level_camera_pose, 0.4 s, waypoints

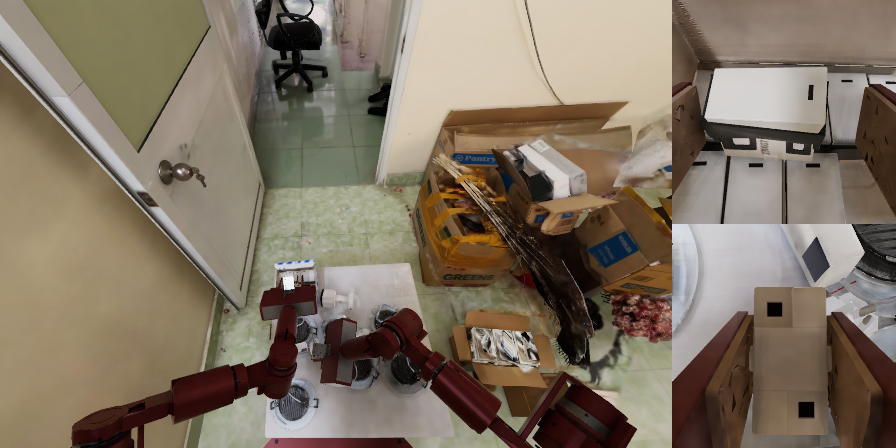R -47 813 135, -50 86 7, 13 0 99, 21. L -134 772 331, -9 59 80, 99 -1 11, 53. Base. Camera 874, 0 82 57, 100 0 0
R488703284450586507513500599021 L466693333491559580599499511053 B500500500

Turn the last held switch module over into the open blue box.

R489688289425565508531525592008 L468681320493562579599493514052
